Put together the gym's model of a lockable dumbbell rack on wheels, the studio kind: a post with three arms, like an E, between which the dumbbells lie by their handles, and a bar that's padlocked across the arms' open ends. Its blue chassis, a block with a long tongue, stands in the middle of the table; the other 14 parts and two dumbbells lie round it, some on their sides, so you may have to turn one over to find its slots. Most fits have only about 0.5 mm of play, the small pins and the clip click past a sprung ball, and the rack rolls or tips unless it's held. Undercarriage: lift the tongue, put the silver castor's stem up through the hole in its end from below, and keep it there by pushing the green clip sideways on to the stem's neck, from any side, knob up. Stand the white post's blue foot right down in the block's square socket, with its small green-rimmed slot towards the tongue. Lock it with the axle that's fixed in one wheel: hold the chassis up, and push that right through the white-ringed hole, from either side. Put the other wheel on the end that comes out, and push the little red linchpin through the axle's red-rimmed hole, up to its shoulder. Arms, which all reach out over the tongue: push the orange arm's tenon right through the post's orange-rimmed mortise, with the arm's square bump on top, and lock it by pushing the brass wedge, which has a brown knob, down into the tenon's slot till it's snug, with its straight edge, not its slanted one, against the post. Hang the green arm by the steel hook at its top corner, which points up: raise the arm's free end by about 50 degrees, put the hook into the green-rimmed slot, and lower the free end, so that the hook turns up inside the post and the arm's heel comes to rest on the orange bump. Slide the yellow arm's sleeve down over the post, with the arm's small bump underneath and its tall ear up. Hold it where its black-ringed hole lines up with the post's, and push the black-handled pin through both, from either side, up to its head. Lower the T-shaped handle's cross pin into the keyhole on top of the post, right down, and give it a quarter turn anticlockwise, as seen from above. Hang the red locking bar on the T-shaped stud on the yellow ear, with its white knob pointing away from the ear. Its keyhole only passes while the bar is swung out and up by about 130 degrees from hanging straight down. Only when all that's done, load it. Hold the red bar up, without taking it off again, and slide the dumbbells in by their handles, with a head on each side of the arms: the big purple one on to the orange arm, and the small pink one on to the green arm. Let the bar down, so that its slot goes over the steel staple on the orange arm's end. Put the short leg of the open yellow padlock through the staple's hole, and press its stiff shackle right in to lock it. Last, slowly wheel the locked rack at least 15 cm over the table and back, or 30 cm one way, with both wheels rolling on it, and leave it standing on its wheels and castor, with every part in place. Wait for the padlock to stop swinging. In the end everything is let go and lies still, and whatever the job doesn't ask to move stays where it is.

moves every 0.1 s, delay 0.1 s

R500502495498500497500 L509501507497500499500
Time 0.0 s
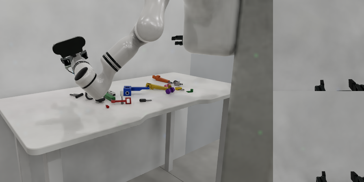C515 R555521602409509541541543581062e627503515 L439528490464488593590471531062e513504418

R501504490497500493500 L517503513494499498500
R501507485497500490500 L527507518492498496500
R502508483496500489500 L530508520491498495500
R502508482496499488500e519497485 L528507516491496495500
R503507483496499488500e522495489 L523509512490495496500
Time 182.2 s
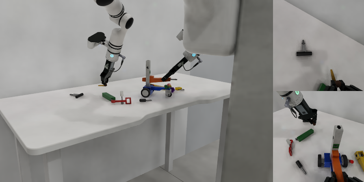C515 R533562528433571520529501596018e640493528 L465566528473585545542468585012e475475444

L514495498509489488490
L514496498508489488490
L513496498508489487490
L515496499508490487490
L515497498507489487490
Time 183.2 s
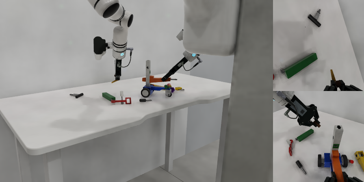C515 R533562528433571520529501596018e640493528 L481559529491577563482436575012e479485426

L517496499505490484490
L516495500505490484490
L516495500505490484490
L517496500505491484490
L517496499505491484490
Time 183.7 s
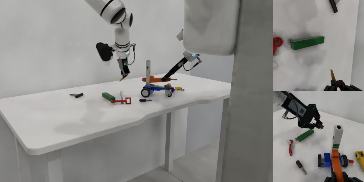C515 R533562528433571520529501596018e640493528 L488557530499572569455438565012e483489421

L516495499505491483490
L516495500504491483490
L515495500503491483490
L517494501503492483490
L516494500503492482490
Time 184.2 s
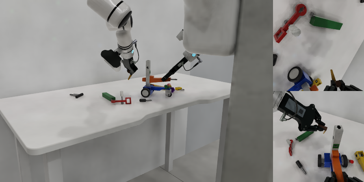C515 R533562528433571520529501596018e640493528 L497553530510565575427453550012e487492415

L516494500503492482490
L515495500503492482490
L515496500502493482490
L514497500501494484490
L509498499501496490490
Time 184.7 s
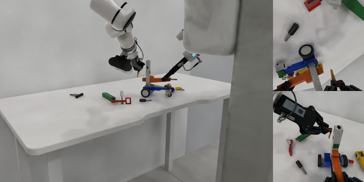C515 R533562528433571520529501596018e640493528 L504550531518557580412474539012e489493412

L508498499500496491490
L508498499500497491490
L508498500501497491490
L507499500500497491490
L505500499500498495490
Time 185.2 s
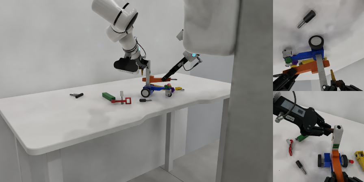C515 R533562528433571520529501596018e640493528 L508548531523553582406489533012e491494411

L505499499500498495490
L507499499500497492490
L505499500500498494490
hold
hold
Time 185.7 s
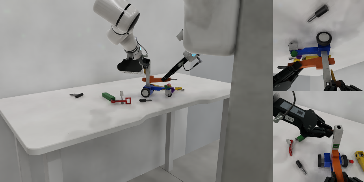C515 R533562528433571520529501596018e640493528 L510548531525551583405497530012e492494410

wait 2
L501504500
L501507499500499502490
L502506499
L503504499
L502504500
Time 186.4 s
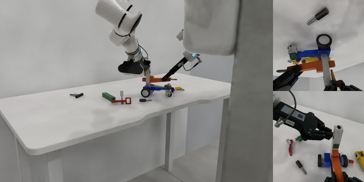C515 R533562528433571520529501596018e640493528 L510550531523551583405495530012e493495410

L501504499
hold
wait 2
L501501499
hold
L500503499
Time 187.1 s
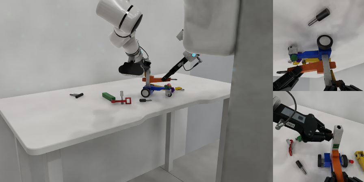C515 R533562528433571520529501596018e640493528 L511551531523551583405495530012e494495410

L500504500
L501504500
L501504500
L501504499
L501502499
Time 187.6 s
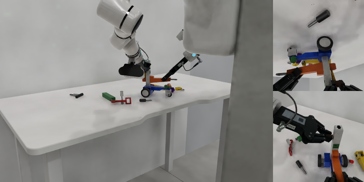C515 R533562528433571520529501596018e640493528 L511552531523551583405495529012e494495411

hold
hold
L501501499
L501502499
L501505499
L500507499
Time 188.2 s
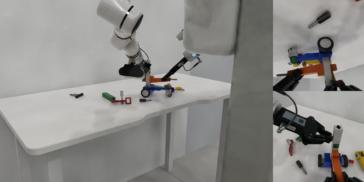C515 R533562528433571520529501596018e640493528 L511553530523551583405495530012e494496411

L500508499
L500508499
L500508499
L500508499
L501508499
